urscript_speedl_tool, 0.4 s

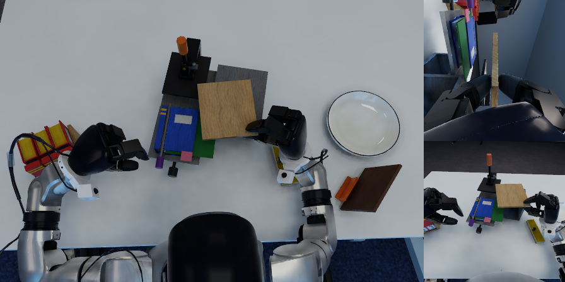R 76 662 284, -95 -1 31, 0 -100 -4, 7, tips -11 78 126, -11 93 124, -49 43 59. L -146 675 217, 72 68 13, 65 -73 21, 29, tips 8 63 126, 9 100 133, 46 40 57. Camera 849, 0 93 36, 100 0 0

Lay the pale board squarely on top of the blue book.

speedl(in_tool([0.086, -0.007, 0.107, 0.02, 0.39, 0.06]), a=5) # right
rq_move(255) # right
set_thumb([0.000, 0.000, 0.000]) # right
set_index([0.000, 0.000, 0.000]) # right
set_middle([0.000, 0.000, 0.000]) # right
speedl(in_tool([-0.011, -0.001, -0.020, -0.34, 0.22, -0.26]), a=5) # left
rq_move(165) # left
set_thumb([0.000, 0.000, 0.000]) # left
set_index([0.000, 0.000, 0.000]) # left
set_middle([0.000, 0.000, 0.000]) # left
